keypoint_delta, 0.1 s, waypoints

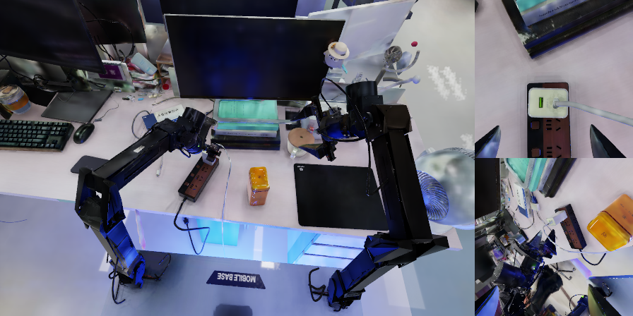R 178 544 458, -63 68 39, 36 69 -62, 74. L -98 740 543, 21 87 45, 90 0 -44, 69. Camera 877, 2 82 57, 100 -3 0

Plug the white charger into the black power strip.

R499500500499497502505504498 L480460482502504492494504496
